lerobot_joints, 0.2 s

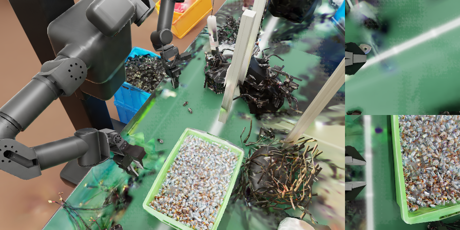R joints -30 -90 78 -145 -104 1 -55, 258 -269 133, 43 0 -90, -9 -99 -5, 29. L joints 33 93 -39 -136 149 -34 18, 160 332 18, 24 -13 -96, 85 -45 27, 0. Camera 592 -646 1133, -25 55 -79, 91 42 0
{"right_j1.pos": -29.7, "right_j2.pos": -90.2, "right_j3.pos": 77.5, "right_j4.pos": -145.2, "right_j5.pos": -103.5, "right_j6.pos": 1.4, "right_j7.pos": -55.5, "right_grip.pos": 27, "left_j1.pos": 32.9, "left_j2.pos": 92.7, "left_j3.pos": -38.9, "left_j4.pos": -135.6, "left_j5.pos": 149.0, "left_j6.pos": -33.8, "left_j7.pos": 18.4, "left_grip.pos": 0}

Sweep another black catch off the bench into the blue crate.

{"right_j1.pos": -29.7, "right_j2.pos": -90.2, "right_j3.pos": 77.5, "right_j4.pos": -145.2, "right_j5.pos": -103.5, "right_j6.pos": 1.4, "right_j7.pos": -55.5, "right_grip.pos": 27, "left_j1.pos": 34.8, "left_j2.pos": 97.4, "left_j3.pos": -40.5, "left_j4.pos": -134.1, "left_j5.pos": 144.2, "left_j6.pos": -28.4, "left_j7.pos": 16.7, "left_grip.pos": 0}
